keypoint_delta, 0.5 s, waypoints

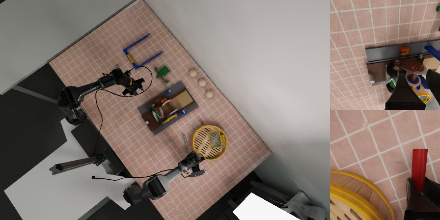R 172 1362 -136, 7 98 -19, -96 1 -26, 18. L -152 1225 294, 34 93 -11, 82 -24 52, 36. Camera 1400, 0 99 14, 100 0 0

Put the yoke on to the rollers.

R500522498511501503478500496 L500500500504499502496501498
